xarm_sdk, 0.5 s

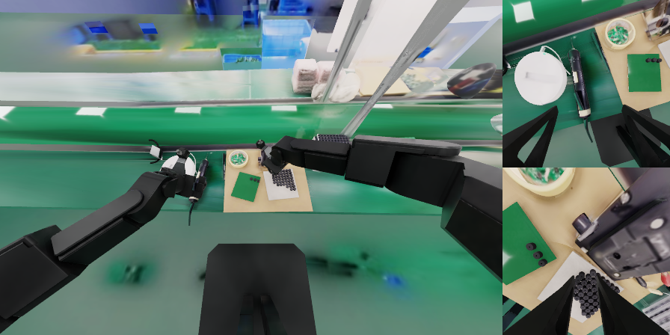R 547 -66 48, 10 8 -99, 72 -69 2, 33. L 454 239 126, 47 -13 -87, -27 -96 0, 99. Base. Camera 216 27 632, 50 0 -87, 0 -100 0
right.set_servo_cartesian([546.6, -65.6, 47.9, 179.0, -7.2, 46.3])
right.set_gripper_position(279)
left.set_servo_cartesian([453.6, 238.5, 126.3, 179.8, -29.5, -15.4])
left.set_gripper_position(842)
base.move(0.0, 0.0, 0.0)

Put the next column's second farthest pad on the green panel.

right.set_servo_cartesian([546.7, -65.4, 41.9, 179.0, -7.2, 46.0])
right.set_gripper_position(289)
left.set_servo_cartesian([453.7, 238.5, 126.3, 179.8, -29.5, -15.4])
left.set_gripper_position(850)
